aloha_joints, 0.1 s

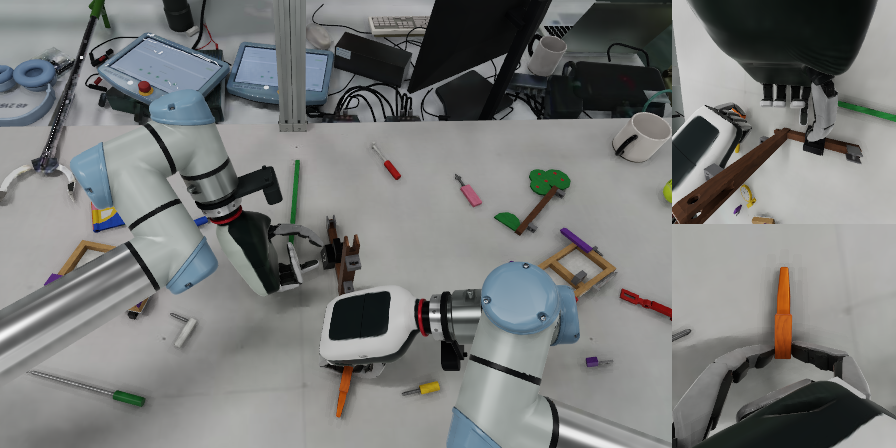R joints 32 -60 107 -210 -110 -136, 366 -76 21, -14 4 -99, 25 97 0, 16, tips 24 111 202, 29 140 203, 11 102 144, -14 105 142, -31 108 141. L joints -43 -142 -69 -91 213 -198, 581 -30 60, 18 -90 -39, -62 20 -76, 30, tips -29 99 211, -32 142 212, -15 98 148, 10 103 143, 26 109 141. Camera 189 -13 804, 52 -6 -85, -5 -100 4
[-0.756, -2.482, -1.212, -1.588, 3.716, -3.462, 0.32, -0.029, 0.099, 0.211, -0.032, 0.142, 0.212, -0.015, 0.098, 0.148, 0.010, 0.103, 0.143, 0.026, 0.109, 0.141, 0.560, -1.049, 1.871, -3.670, -1.913, -2.371, 0.17, 0.024, 0.111, 0.202, 0.029, 0.140, 0.203, 0.011, 0.102, 0.144, -0.014, 0.105, 0.142, -0.031, 0.108, 0.141]

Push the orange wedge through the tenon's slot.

[-0.756, -2.482, -1.212, -1.588, 3.716, -3.462, 0.38, -0.029, 0.099, 0.211, -0.032, 0.142, 0.212, -0.015, 0.098, 0.148, 0.010, 0.103, 0.143, 0.026, 0.109, 0.140, 0.589, -1.038, 1.944, -3.753, -1.935, -2.358, 0.00, 0.024, 0.111, 0.202, 0.029, 0.140, 0.203, 0.011, 0.102, 0.144, -0.014, 0.105, 0.142, -0.031, 0.108, 0.141]
